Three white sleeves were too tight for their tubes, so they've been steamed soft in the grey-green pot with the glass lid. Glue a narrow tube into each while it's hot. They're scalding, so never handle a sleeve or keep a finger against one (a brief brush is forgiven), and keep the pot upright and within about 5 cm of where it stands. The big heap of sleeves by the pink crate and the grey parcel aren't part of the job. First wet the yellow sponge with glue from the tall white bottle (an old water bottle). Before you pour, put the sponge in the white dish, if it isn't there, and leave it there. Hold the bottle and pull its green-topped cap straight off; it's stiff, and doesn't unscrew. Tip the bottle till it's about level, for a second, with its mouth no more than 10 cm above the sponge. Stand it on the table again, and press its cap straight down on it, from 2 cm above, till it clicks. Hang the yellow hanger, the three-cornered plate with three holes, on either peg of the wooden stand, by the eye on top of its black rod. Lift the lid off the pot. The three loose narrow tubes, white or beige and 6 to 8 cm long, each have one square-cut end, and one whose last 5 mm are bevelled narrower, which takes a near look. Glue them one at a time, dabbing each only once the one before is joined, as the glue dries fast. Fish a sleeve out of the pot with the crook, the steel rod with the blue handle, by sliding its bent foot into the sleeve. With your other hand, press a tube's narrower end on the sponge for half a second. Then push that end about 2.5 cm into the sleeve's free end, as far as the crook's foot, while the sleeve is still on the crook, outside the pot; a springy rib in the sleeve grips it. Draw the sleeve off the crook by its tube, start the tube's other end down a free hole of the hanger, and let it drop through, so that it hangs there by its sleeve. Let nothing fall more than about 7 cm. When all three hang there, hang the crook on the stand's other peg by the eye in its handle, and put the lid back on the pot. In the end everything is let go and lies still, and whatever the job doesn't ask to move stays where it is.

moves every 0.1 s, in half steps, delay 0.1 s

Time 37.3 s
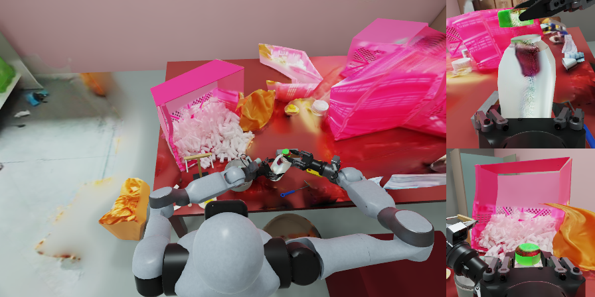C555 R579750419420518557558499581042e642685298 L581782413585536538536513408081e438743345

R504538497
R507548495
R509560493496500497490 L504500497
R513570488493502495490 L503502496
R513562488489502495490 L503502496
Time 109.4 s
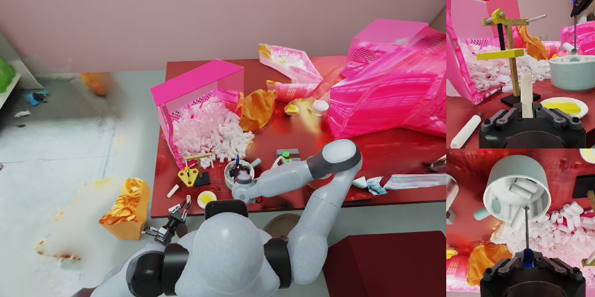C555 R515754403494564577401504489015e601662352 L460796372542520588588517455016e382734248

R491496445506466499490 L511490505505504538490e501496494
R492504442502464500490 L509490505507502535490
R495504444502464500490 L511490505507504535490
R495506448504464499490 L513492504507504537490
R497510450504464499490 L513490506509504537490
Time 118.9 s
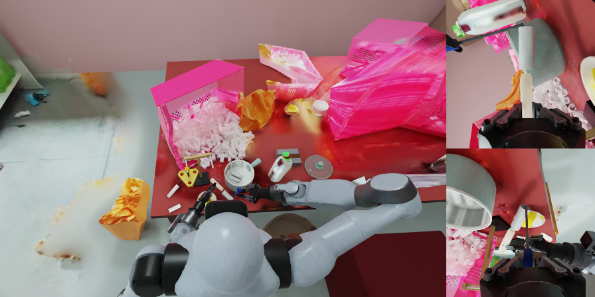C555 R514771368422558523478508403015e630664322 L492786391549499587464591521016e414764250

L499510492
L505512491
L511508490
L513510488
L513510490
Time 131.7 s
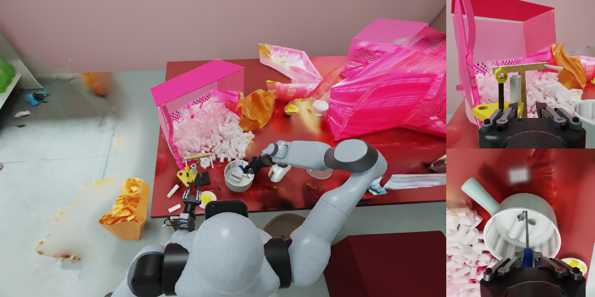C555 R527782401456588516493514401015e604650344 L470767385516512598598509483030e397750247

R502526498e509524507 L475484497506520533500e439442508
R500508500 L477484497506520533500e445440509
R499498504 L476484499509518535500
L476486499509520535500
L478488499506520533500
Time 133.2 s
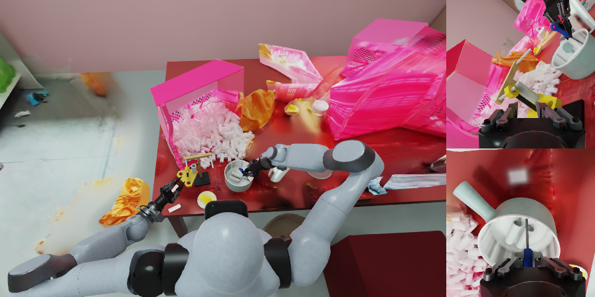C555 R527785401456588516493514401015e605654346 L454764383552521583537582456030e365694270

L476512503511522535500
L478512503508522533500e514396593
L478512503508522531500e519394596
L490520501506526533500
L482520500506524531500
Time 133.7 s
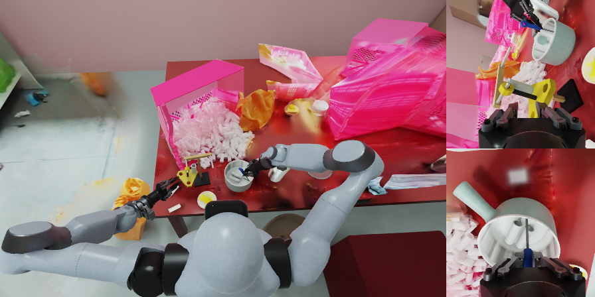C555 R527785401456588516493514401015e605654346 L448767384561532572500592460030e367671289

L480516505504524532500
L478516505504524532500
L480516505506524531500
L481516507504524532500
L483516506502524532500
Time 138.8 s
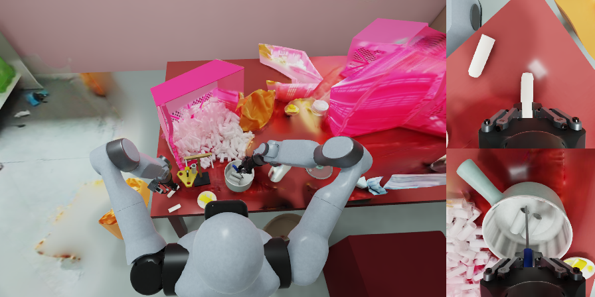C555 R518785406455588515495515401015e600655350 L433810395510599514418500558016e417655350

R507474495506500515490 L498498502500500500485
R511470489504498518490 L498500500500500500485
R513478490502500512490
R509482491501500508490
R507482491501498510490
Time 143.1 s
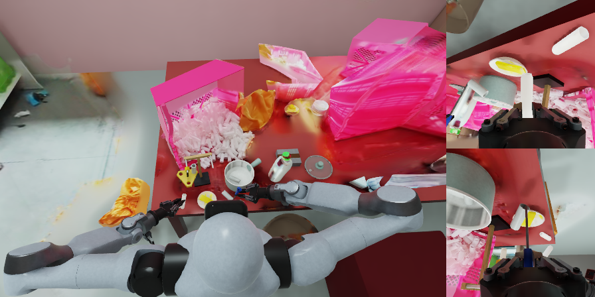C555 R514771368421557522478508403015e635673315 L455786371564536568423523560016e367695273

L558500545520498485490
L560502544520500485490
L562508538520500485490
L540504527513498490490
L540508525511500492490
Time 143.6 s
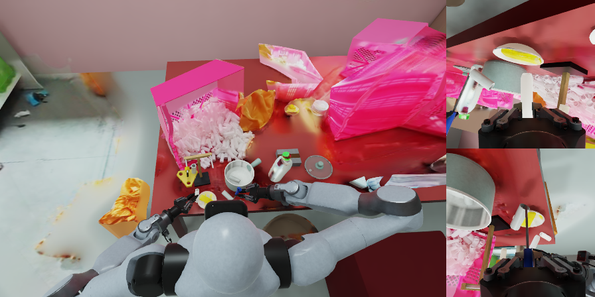C555 R514771368421557522478507403015e635673315 L469788379567518572426522563016e377731258

L546508528515500492490
L546512526513500490490
L531510520507500493490
L512516513
L503522506
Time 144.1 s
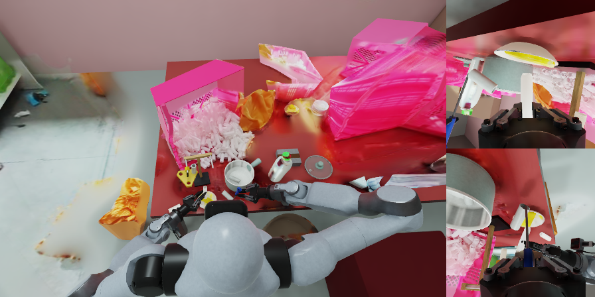C555 R514771368421557522478508403015e635673315 L478791384568508573427520565016e386744260

L498524502
L500512502
L500508502
L500508502
L500510502
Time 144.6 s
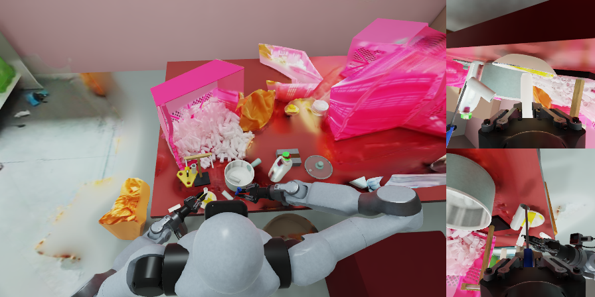C555 R514771368421557522478508403015e635673315 L478795384568508573427520565016e387746260

L500510502
L501510504
L498512502
L498510502
L498508500
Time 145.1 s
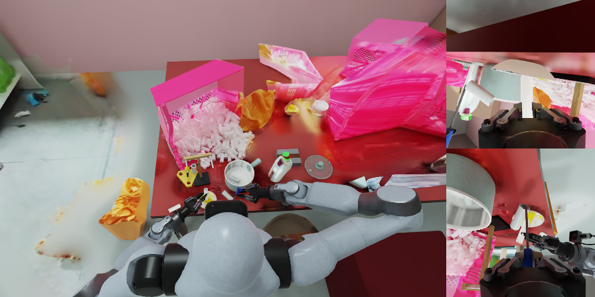C555 R514771368421557522478508403015e635673315 L478797384568507573427520566016e388747261

L498508500
L498508500
L498508500
L498508500
L498508498
L498508498
L498508498
L498508498
L498508498
L498490498
L498472498
L502456502497498494490
L507442507496496486490
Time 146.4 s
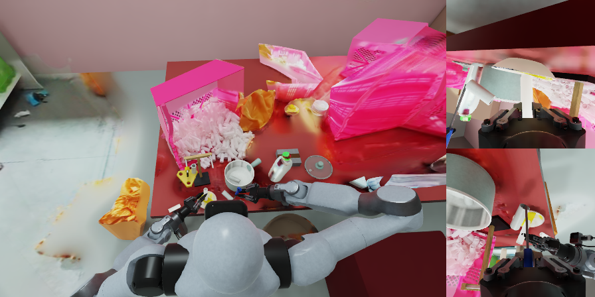C555 R514771368421557522478508403015e635673315 L478795384567508573427521565016e387746260

L513458508491494477490
L515474510486492472490
L518486512484490470490
L516488512484490470490
L515488510484490468490
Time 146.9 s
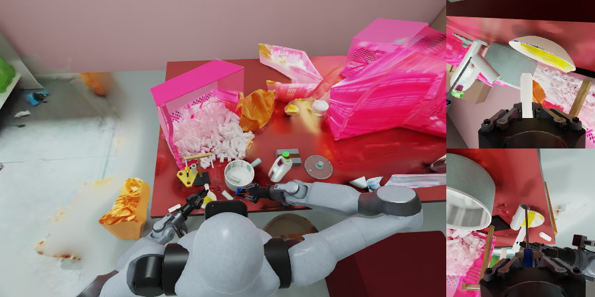C555 R514771368421557522478508403015e635673315 L481789386563503577430544556016e390749259

L515490510484490468490
L515490510486490470490
L515488510486490470490
L515488510484490468490
L516488512484490468490
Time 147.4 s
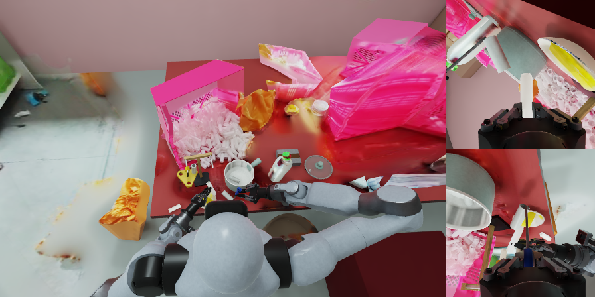C555 R514771368421557522478508403015e635673315 L485789388556499583441569541016e397755257

L509488507492494483490
L507488507494496485490
L507488509489494479490
L507488509489492479490
L507488509491492481490
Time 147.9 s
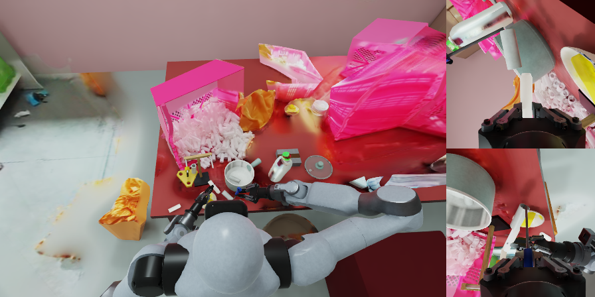C555 R514771368421557522478508403015e635673315 L489788390550499586454584528016e403759255

L507488509491492479490
L507488509491494479490
L503490506494496489490
L499490504e511504492
L497490504e509504495
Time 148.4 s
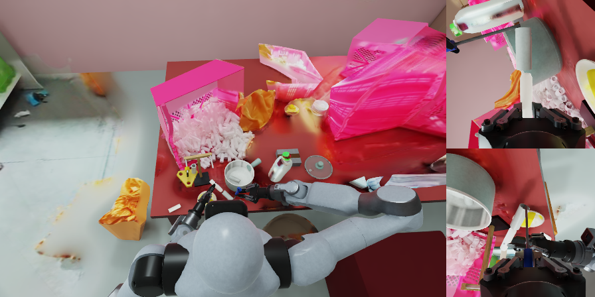C555 R514771368421557522478508403015e635673315 L491788391547499588464591520016e408761254

L497490504
L496490503
L496492503
L496492503
L497490504
L497490504
L496492503
L496490503
L497490504
L497490504
L497492504
L497492504
L497492504
L497490504
L497490504
L498492502
L498492502
L498492502
L498492502
L498492502
L498494502
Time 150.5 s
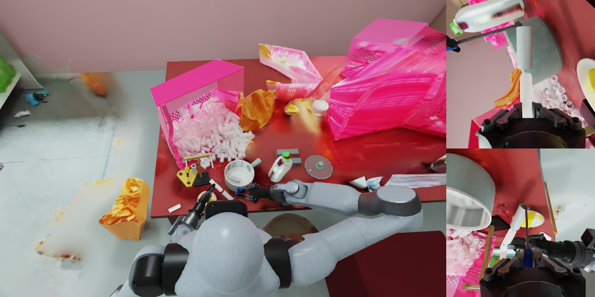C555 R514771368421557522478508403015e635673315 L491787391547499588464591521016e408762253

L498496502
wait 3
L500502500502498500490
L500506500502496500490
L505512495
L513514488
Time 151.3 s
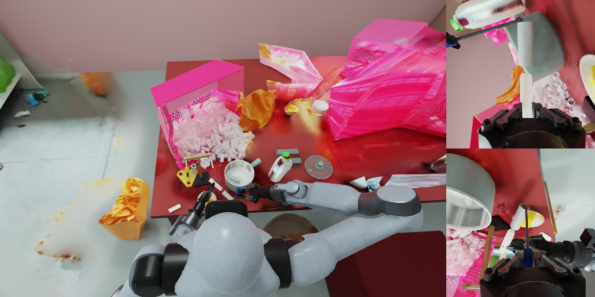C555 R514771368421557522478508403015e635673315 L490786392545497589464591521016e409762253

L511512489
L511510490
L511510490
L513512488
L513512488
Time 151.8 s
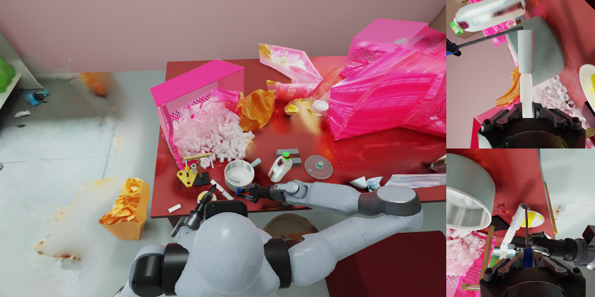C555 R514771368421557522478508403015e635673315 L492787390545497589464591521016e411763252

L513510488
L513512488
L513512488
L513512488
L515512488
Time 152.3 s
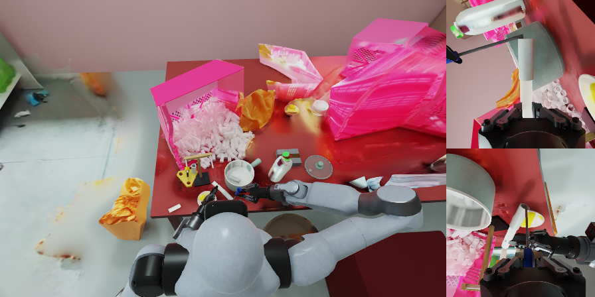C555 R514771368421557522478507403015e635673315 L494788389544497590464591521016e412763251

L516514486
L516512486
L516514486
L511510490
L507508491
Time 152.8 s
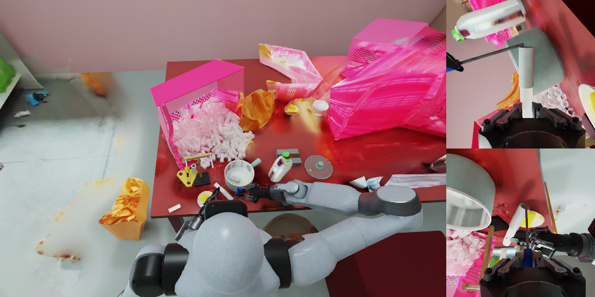C555 R514771368421557522478507403015e635673315 L497790387544497590464591521016e413764250

L503506494
L503506494
L503506496
L503506496
L503506496
L503506496
L503506496
L503504496
L503504496
L502502498
hold
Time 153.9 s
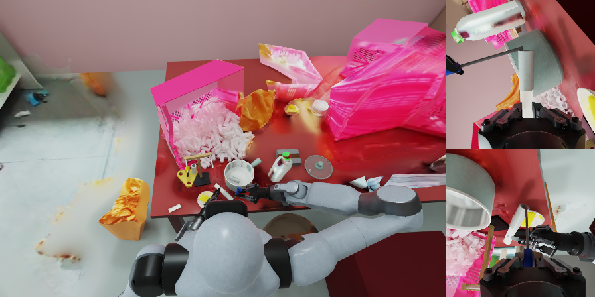C555 R514771368421557522478507403015e635673315 L497790386545497589464591521016e413763250

hold
L494492503
L489484508
L472474520
L458468532
L453466539
L456468536
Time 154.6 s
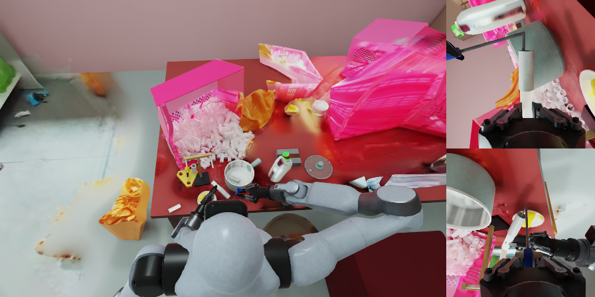C555 R514771368421557522478508403015e635673315 L492787389545498589464591520016e410762251

L461460511492498487490
L462448489482494474490
R507478519501502490490 L469448476482494472490
R515456538500502482490 L473452477484496474490
R509444541500500484490 L476462483485498480490
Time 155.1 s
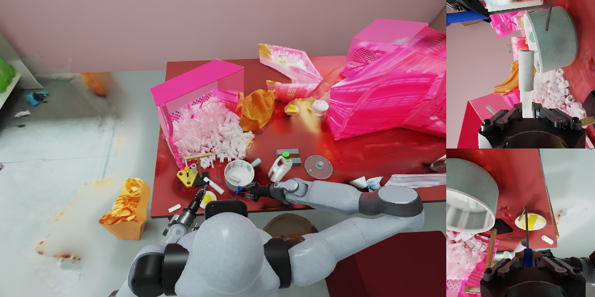C555 R515769371424561522477508403015e635671315 L484778389542501591479597508016e405757247

R511454549498496482490 L476464487487498479490
R514462559495494478490 L474466487487496478490
R514464563497496480490 L474472489487496479490
R516466562495494480490e467462537 L475476491489498477490
R519468564491494479490e457460544 L473478493489498475490
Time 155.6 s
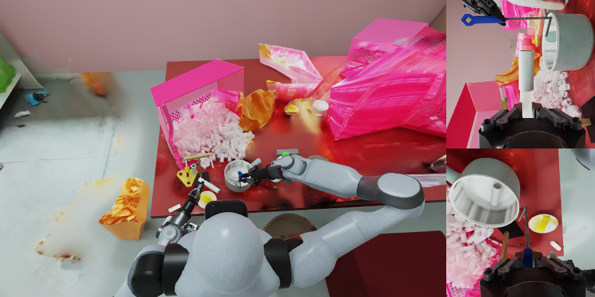C555 R519759383435574517482507402015e628660321 L479770385541505591499600495016e403753241

R515468567493496481490 L473482495489498479490
R513492567492490483490 L471484498489498477490
R511508571488486483490 L468488500488498471490
R512514561490492487490 L474492501491498479490
R504504534497498494490 L470492500491498477490
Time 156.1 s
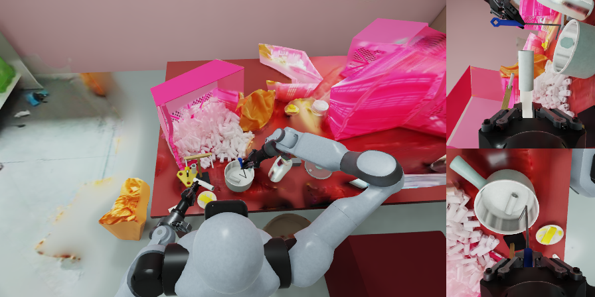C555 R522757397447585504492499400015e615651334 L473767383542506591522596484016e402749237

R501502508 L466492499486498470490
L458492502485496466490
L460492501485496466490
L460494501483498466490
L460494499483498466490
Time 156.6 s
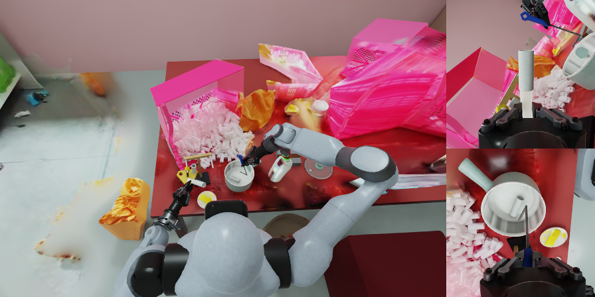C555 R523757400448586503492499400015e612651337 L466764383542505591550582473016e402747234

L460494501485498466490
L464496503485498466490
L464498505485498466490
L466496504485500466490
L469498506485500466490
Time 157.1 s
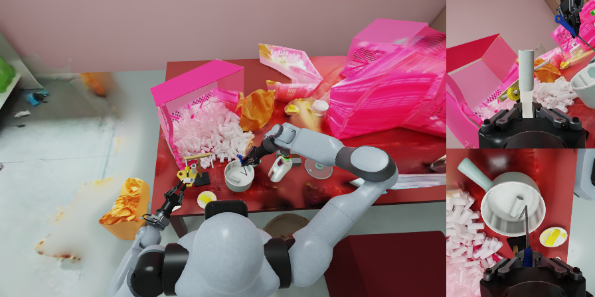C555 R523757400448586503492499400015e612651337 L457762383543504590575554462016e401745232

L469500506485500466490
L471502508487500465490
L471502510487500465490
L475502511487502465490
L477500511487502465490
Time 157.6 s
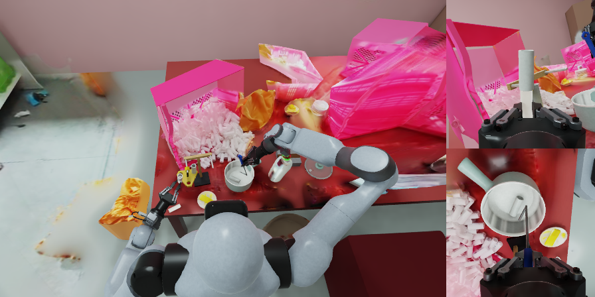C555 R523757400448586503492499400015e612651337 L452762384545501589587524456016e399744233

L475502511487502465490
L478502513487502465490
L476504513487500465490
L478502513487500463490
L487504524488502471490
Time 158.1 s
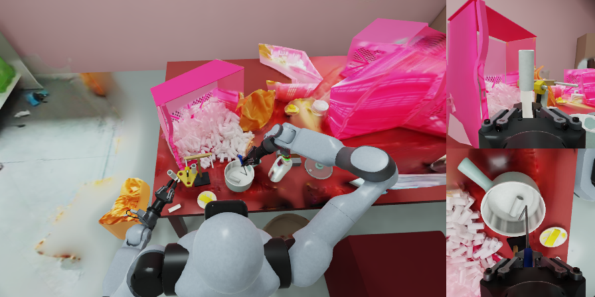C555 R523757400448586503492499400015e612651337 L447762386547497588588489453016e399746236

L499506536491502479490
L509502537496500488490e514534530
L512502531e515528524
L511500525
L507500521
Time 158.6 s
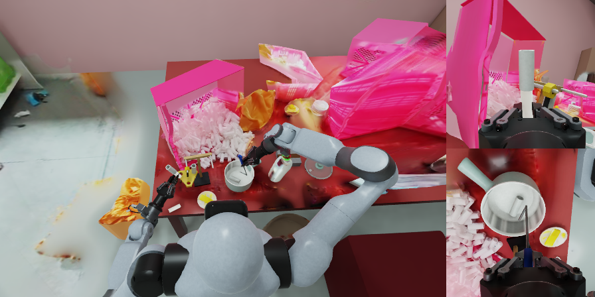C555 R523757400448586503492499400015e612651337 L447763393547495588585475454016e401751241

L506502517
L504500516
L506500513
L504500514
L506502511
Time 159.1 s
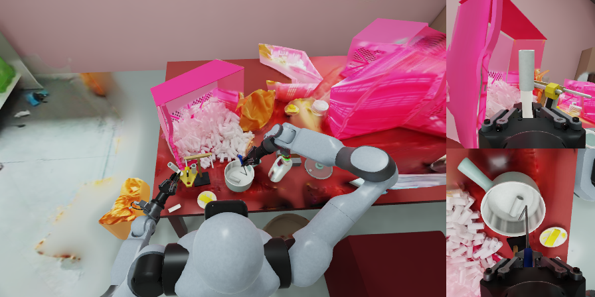C555 R523757400448586503492499400015e612651337 L449763397547495588585475454016e402754245

L503500510
L501498506
L499498504
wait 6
L500506500
L502510500
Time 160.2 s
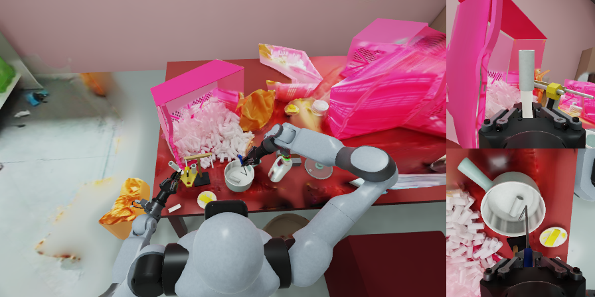C555 R523757400448586503492499400015e612651337 L450763398546495588585475454016e402755246

L502514498
L500512498
L494508499
L490502497
L488498498498500502490
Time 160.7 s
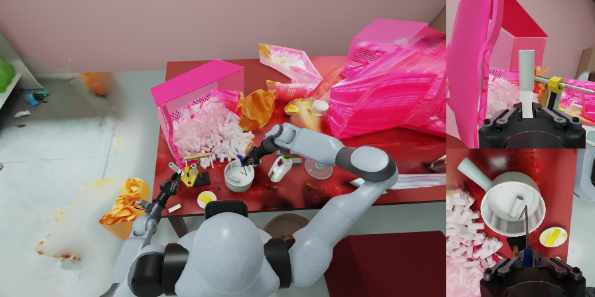C555 R523757400448586503492499400015e612651337 L449766398546495588585475454016e402755246

L486498498499500506490
L496498499497500521490
L504500499492500533490
L510500499491500538490
L512500498493500537490
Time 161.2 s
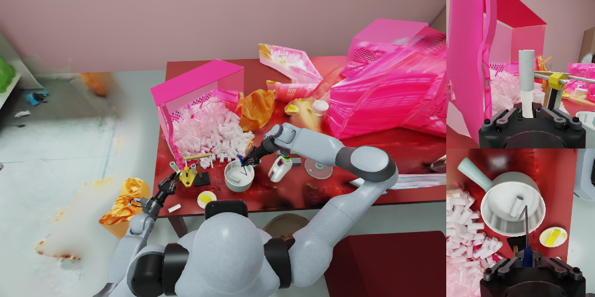C555 R523757400448586503492499400015e612651337 L448767398546507589589488455016e398751246

L510504499495502527490
L510508499496502519490
L508512499498500514490
L510506499498502512490
L508504499499502508490
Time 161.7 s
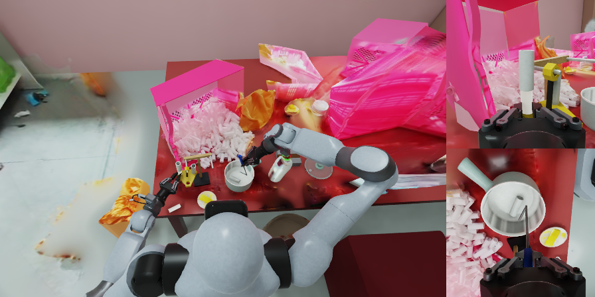C555 R523757400448586503492499400015e612651337 L450769398543520588589505455016e393747248

L504496501e504504499
hold
hold
hold
hold
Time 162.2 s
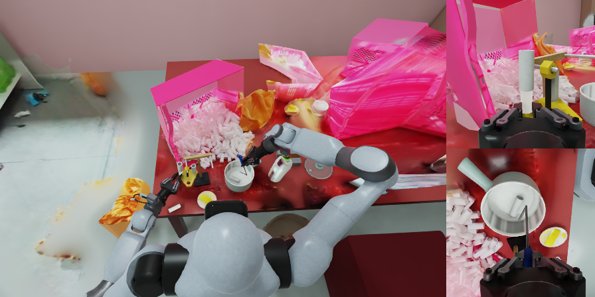C555 R523757400448586503492499400015e612651337 L451769398543521588589507455016e393747248

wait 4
L500500500500500500524
L500500500500500500524
L500500500500500500520
L500500500500500500505
hold
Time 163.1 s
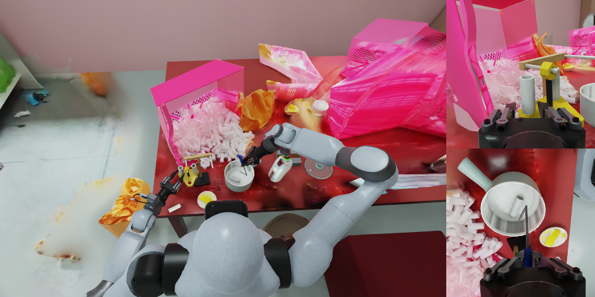C555 R523757400448586503492499400015e612651337 L451769399543521588589507455038e393747248

hold
hold
R503530496504500497490 L489496475
R505558491 L476490453
R504560481502498498490 L478496455
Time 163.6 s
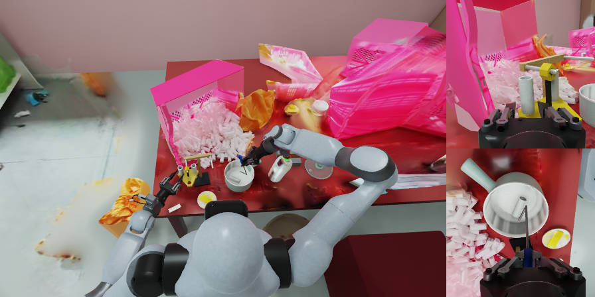C555 R523760400449586505492501400015e612652338 L449768396543521588589508455038e393745245

R506560485504500497490 L478494453
R504566487506500497490 L472490443
R506554483 L478496456
R504544485e507526509 L486506470489504508500
R503548494 L490508473480508515500
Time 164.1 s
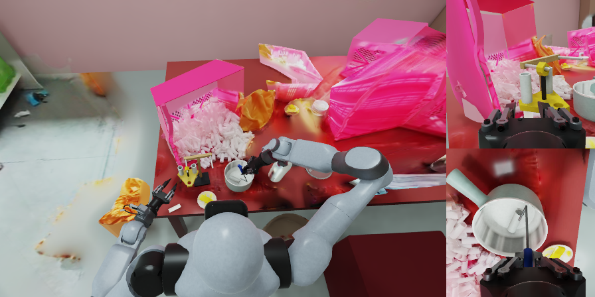C555 R524775397451587507493504400015e613657341 L444767385543523587589508454038e391736235

R503552494 L493510477476510519500
R504544497 L499514480475512522500e462460519
R504524499 L500520482475512523500
R504510499 L498520484475512523500
L498524484475512523500
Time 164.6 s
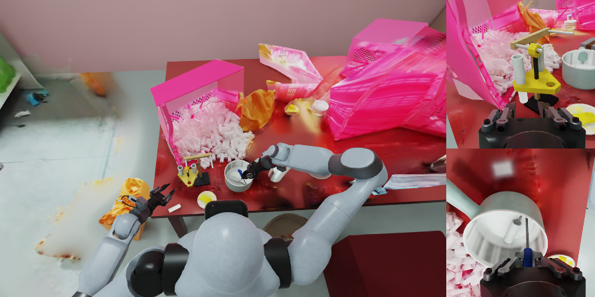C555 R524784396450587507493504400015e613662343 L442771379544550575582512444038e382725239

L498524486475512523500
L498524484475514523500
L498526484475514523500e446418582
L498528484475512523500e446400596
L495534480473514526500
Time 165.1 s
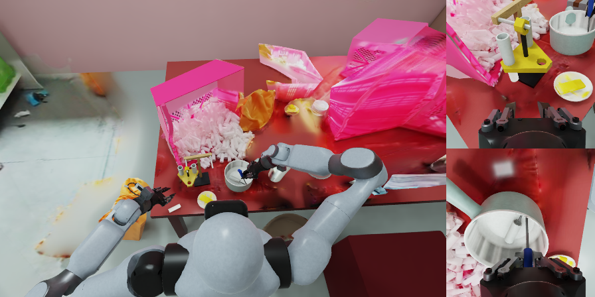C555 R524784397451587507493504400015e613662343 L442777376538573556573514433038e370709256

L493534481473514526500
L490532483473512526500
L487536481473512526500
L483540480473514528500
L489540479473514526500
